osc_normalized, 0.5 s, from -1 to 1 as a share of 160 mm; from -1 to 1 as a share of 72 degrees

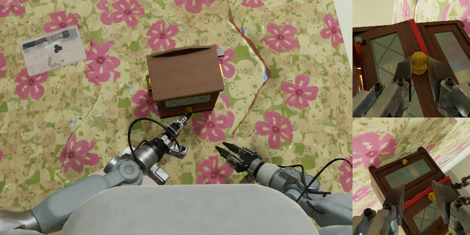R 279 -146 134, 58 66 -48, -43 75 51, 36. L 373 -39 168, 69 -62 -38, -27 27 -93, 18. Camera 97 6 1200, 26 0 -97, -2 -100 0

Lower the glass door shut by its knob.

[0.000, 0.000, 0.000, 0.000, 0.000, 0.000, 0.29, 0.067, 0.006, -0.048, 0.017, -0.125, 0.000, 0.68]
